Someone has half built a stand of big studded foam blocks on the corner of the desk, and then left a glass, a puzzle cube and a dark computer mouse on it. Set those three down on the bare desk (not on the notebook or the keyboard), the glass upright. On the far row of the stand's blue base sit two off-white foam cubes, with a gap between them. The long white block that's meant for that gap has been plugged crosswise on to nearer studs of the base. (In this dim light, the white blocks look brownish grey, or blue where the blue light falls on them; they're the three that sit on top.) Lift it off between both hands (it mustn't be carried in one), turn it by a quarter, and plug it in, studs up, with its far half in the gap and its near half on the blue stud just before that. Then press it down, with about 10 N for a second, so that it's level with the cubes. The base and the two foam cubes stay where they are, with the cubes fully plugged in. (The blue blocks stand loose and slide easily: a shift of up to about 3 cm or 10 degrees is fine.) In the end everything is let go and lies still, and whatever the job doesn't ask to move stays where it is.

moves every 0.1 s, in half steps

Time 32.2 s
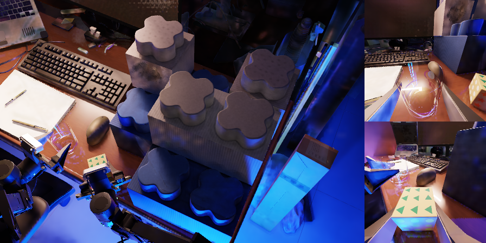C558 R433737359466516593594499534067 L401730379559502581581500441082

R502498503503500501513 L500514496493500497509
R504502502 L501516497493500497500
R504504502 L501514497493500497500
R504506502 L501510497
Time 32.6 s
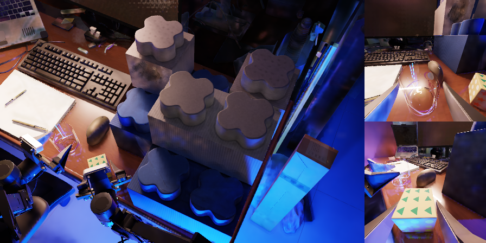C558 R433737359466515593594499534074 L401731378559502581581499441087

L501508497
L500504500
hold
hold
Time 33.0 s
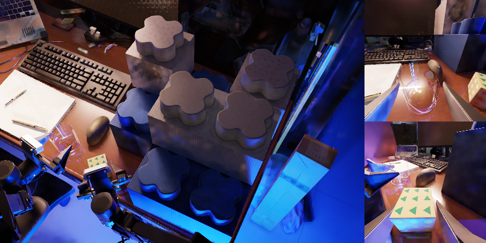C558 R433737359466515593594499534074 L401731378559503581581498441087

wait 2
R501470494
R504440488
R502428487
R498416485
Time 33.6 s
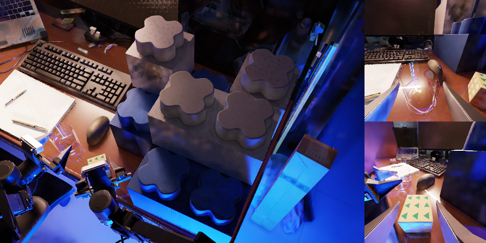C558 R433729358465515593594499535074 L401732378559503581581498441087

R500424484
R503424482
R502442487
R502440487503502501500
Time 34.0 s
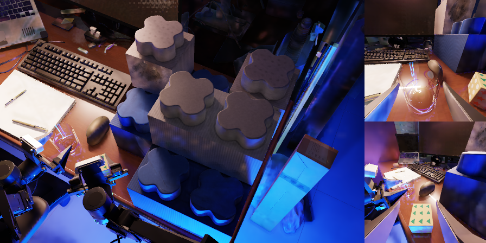C558 R433717355465515593594499535074 L401731378559503581581498441087

R501436486
R500416481503502501500
R499430487
R503434486 L488498484
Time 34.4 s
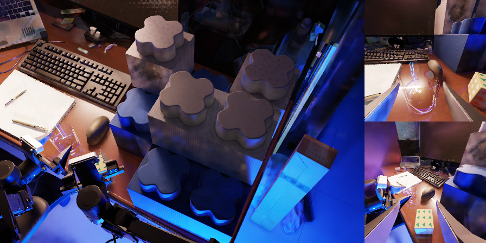C558 R432707353465513593594499535074 L401731378559503581581498441087

R509436485502502499500 L476496468
R517420478 L464490449
R522410475505504504500 L460478442
R547412469504506502500 L481444442504510502500
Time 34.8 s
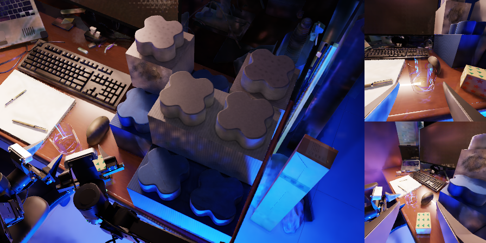C558 R435693349466512593594499535074 L394730369559504581581497442087

R570418464503506501500 L502412445502518503500
R576428467504506502500 L521404461499522503500
R570440473505506504500 L528422473497520502500
R568462477 L529438478494518501496
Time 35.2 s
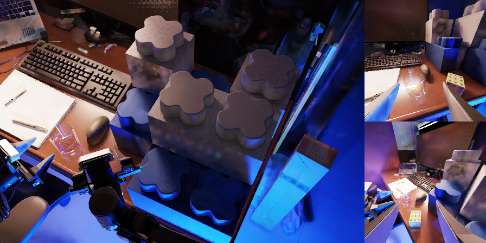C558 R449682343468510594595498532074 L397714362567505574574497433086

R570472476 L530434479497518502500
R572468479502506503500 L536432483498518501500
R572466479503506505500 L542434484498518501500
R574470478502506503500 L547438485498518501500
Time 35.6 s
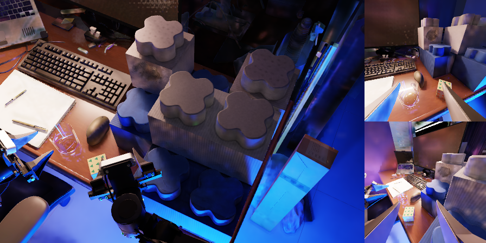C558 R462678338470510595595498531074 L403701360574506566567497426083

R575472480501506502500 L553440486498518501500
R575470480502506503500 L558446491498518501500
R573474481501506502500 L560450491498518501500
R573476481 L563454492500516500495
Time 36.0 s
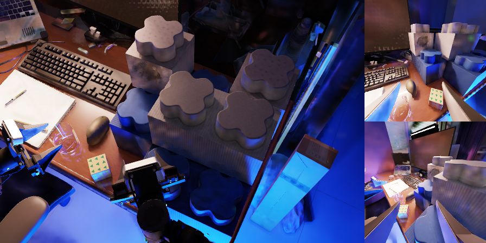C558 R476673334472509596596499528074 L414691359581508558558497419082

R573476481503506501500 L566454493500516500495
R572480479 L566454497500516500500
R571480478 L566458497500514500500
R572478479500504500500 L567462499500512500500
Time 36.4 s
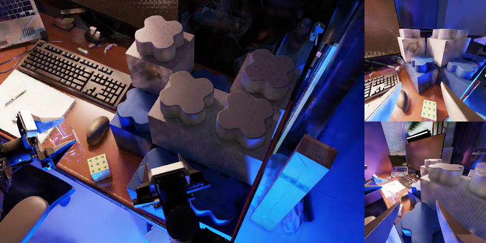C558 R490668330474507596597500526074 L426684359586508550550498413079

R571480478500504500500 L568462500500512500500
R569484479499504498500 L569462502500512500500
R569486479 L567462501500512500500
R569486479499504498500 L567462501500512500500
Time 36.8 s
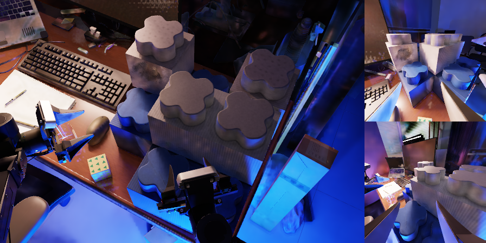C558 R504664326476506597597501524074 L440677360591508542542498409079

R567488480 L567462501500512500500
R567488480500504496500 L568466503499510498500
R567488480 L566468504497510499500
R568488484498504497500 L564468505497510499500
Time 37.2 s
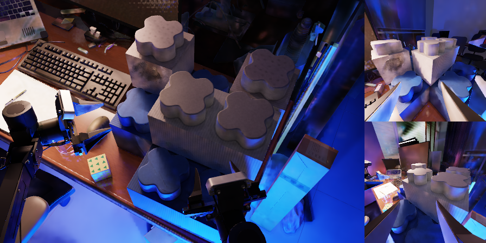C558 R516660322479505598598500521074 L452671361593507535535499406079

R570488488 L566466504497510499500
R569490498 L563466504497508499500
R565492507498500497500 L560464503497506499500
R537502508 L536476501
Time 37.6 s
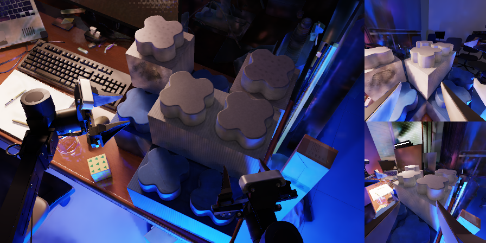C558 R531656322482505598598501518074 L465664362595507529529499404079

R528504511 L530480503
R529502517 L528478504
R532498518 L532476502498500501500
R522496512 L526482500
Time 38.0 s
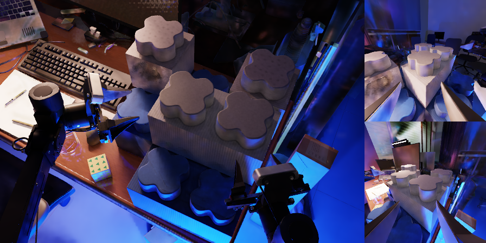C558 R538656325482506598598500518074 L471659362596508528528499404079

R515496509 L520488502
R513496511 L515488502
R512496509 L513486502
R510496508 L512488500
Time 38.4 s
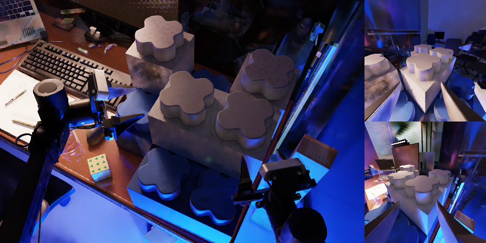C558 R541656327481506598598500519074 L474657362596508528528499404079

R510498508 L512490500
R510498508 L512490500
R511498510 L513490502
R506498506 L507494500
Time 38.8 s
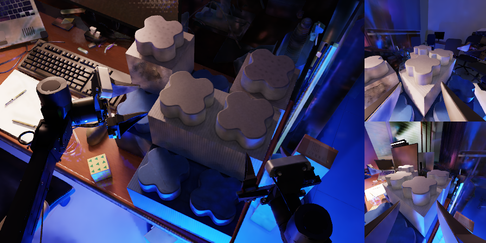C558 R543655328481506598598500519074 L476656362596508528528499404079

hold
hold
hold
hold
hold
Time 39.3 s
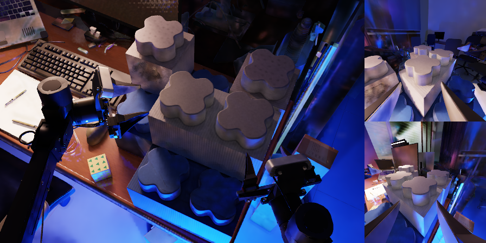C558 R543655328481506598598500519074 L477656362596508528529498404079

hold
hold
hold
R496516517 L517516504
R495532534 L534534510
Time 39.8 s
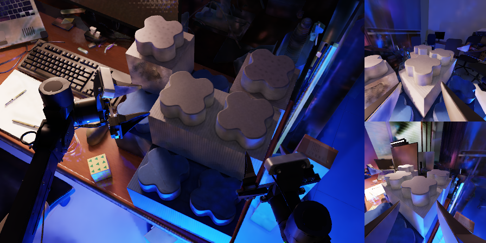C558 R543657330481507598598500519074 L478657363595508529529498404079

R489540551 L553542514
R487534559 L559540520
R486518558 L557528521
R487508552 L552516520
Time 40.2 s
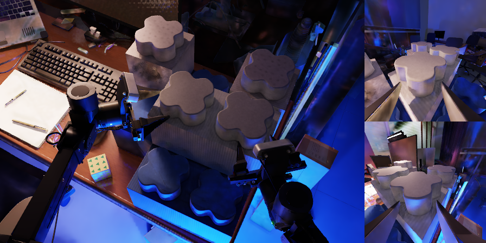C558 R541664340481509598598499519074 L488664365596509528528497404079

R493496530506500501460 L531504512502500499460
R497488511507500503460 L510496505503500498460
R500488500504500502470 L499496503503500498465
R503490501504502502478 L501496497502504499479
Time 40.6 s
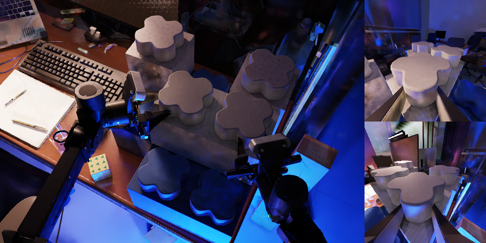C558 R539665344479508597598499521052 L492665367595509529530497405051

R506490501504504502479 L502496496502502499479
R506488501504504502479 L502496496502502499479
R506466501 L502474496
R506446501 L502452496
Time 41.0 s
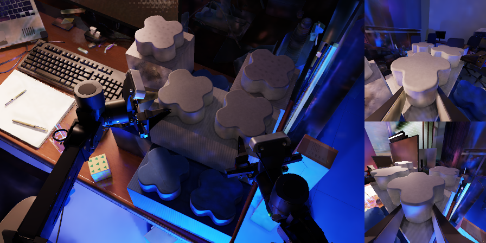C558 R539664344479508597598499521052 L492664367595508529529497404051

R504434500 L501440494
R504436500 L502444496
R504444500 L502452496
R504446500 L502454496
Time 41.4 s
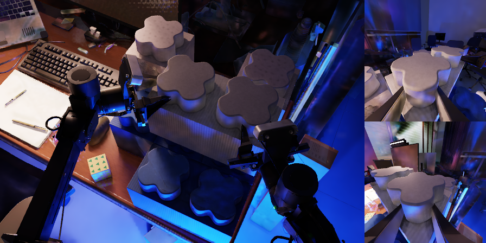C558 R539651344479507598598499521052 L492651367595507529529498404051

R504468500 L502476496
R504488500 L502496496
R504498502 L502506499
R504498502 L502504499
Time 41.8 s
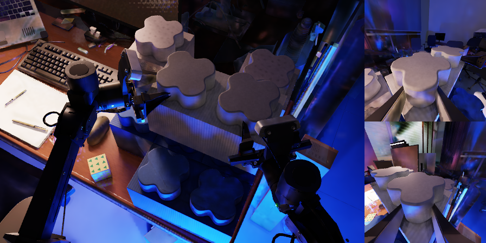C558 R539648344480507598598499521052 L492648367595508529529497404051

R506496501 L502502496
R506494501 L502502496
R504496500
R504496500
R506496501
R506496501
R503494501
R502494499
R503494501
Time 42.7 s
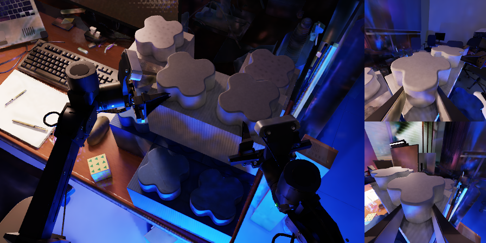C558 R539648344480508598598499520052 L492648367595508529529496404051

R496496490501492502490 L488498472501492502490
R489496478501482502490 L475498447501484502490
R484492477502474503490 L469486434507476500490
R485492483502470503490 L470484432509472499490
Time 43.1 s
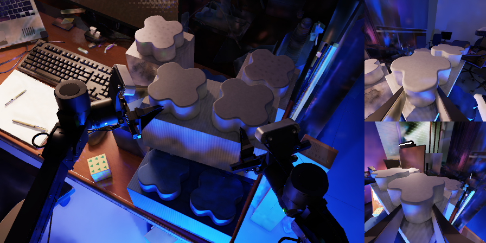C558 R537648341470508595595498531052 L487649359592510539539495408051

R488498491500466504490 L474490434507468500490
R488500496499464503490 L475492433507466500490
R486498504498462504490 L479492435506464499490
R485498509498460504490 L480492440504462500490
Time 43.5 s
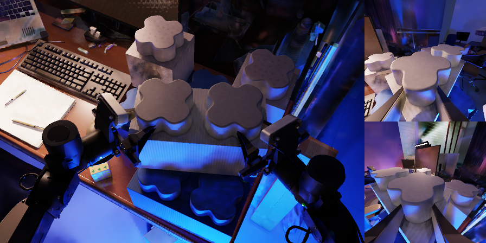C558 R534648340447507585585499553052 L482648345579510560561496421051

R482498513498458504490 L486494443504462500490
R481498514498458504490 L489498444503460501490
R480502517497458502490 L494500448501460502490
R478504518497458502490 L496504451501462502490
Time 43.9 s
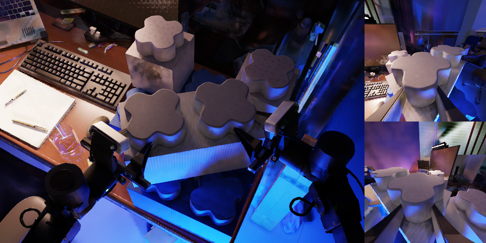C558 R531646343426506567567499574052 L479646333559508580581499441051

R475508520496458500490 L498508454498462501490
R473510521493458500490 L501510455497462502490
R472510519493458500490 L504510457497460502490
R469512519493458500490 L507512458497460502490
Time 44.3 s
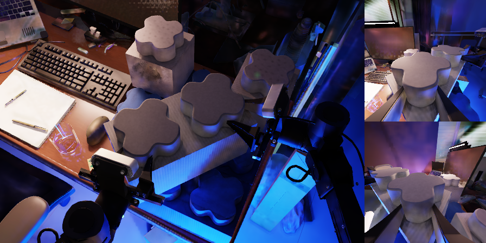C558 R525645347409504540540498592052 L478645323531507595595500469051

R467516518490458499490 L511514460497460502490
R467516518492460498490 L511512465497462502490
R480516510490476499490 L509512480497476502490
R483522506489480497490 L509516485498482504490
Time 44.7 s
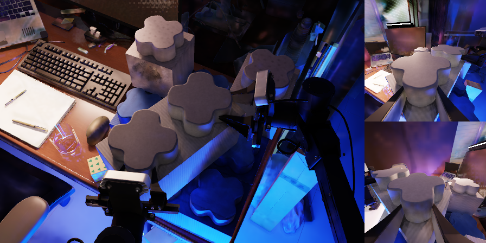C558 R519645350402504519519498598051 L479646316510507599600499490051

R481524507489480497490 L509516485498482504490
R481530507489480497490 L511520487498480504490
R484528505489484497490 L510518489498484504490
R491522501490490499490 L509512495498492504490
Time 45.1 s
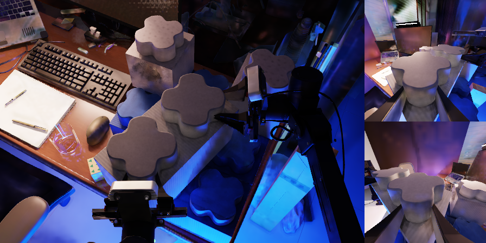C558 R516647352400505507507497600051 L480648313499507600600499501051

R497524499490496499490 L506514499
R497526499490498499490 L506518501
R497528499490498499490 L506522501499498503490
R499528498490500499490 L507522500
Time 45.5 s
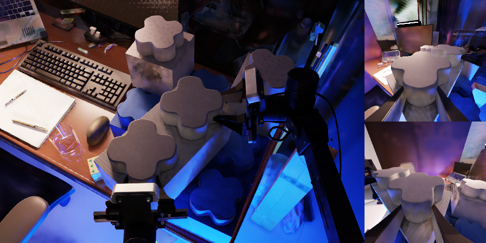C558 R516650352400505506506498600051 L480650313497508600600500503051

R501522497490500499490 L507516500
R502516499492500498528 L506508501498500501527
R501510497491502496528 L506506501498500501527
R499510491490496499521 L502504503500498500520
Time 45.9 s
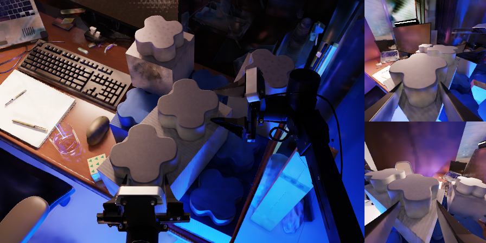C558 R517651355401506511511497599074 L481652312500509600600502500073

R495514480487490501500 L497500507
R495512480489488502500 L495500508
R494508483491490501500 L494502506
R497502488496494500500 L495500503
